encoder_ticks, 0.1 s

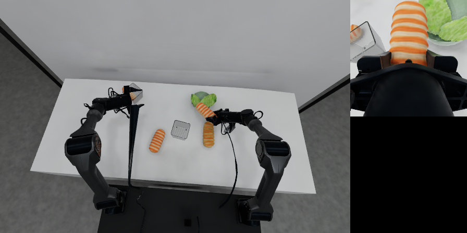R joints -3 131 -80 69 46 86, 462 -141 115, 27 69 -68, 76 -59 -29, 49. L joints 14 119 -78 -75 52 -21, 497 254 216, 54 -66 -52, -79 -17 -59, 72. Camera 51 44 1047, 39 2 -92, 7 -100 1
2011,3538,1139,2833,2570,3021,49,2207,3407,1160,1194,2642,1813,72

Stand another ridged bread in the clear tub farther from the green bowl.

2043,3575,1074,2832,2624,3108,38,2130,3383,1197,1196,2575,1930,72
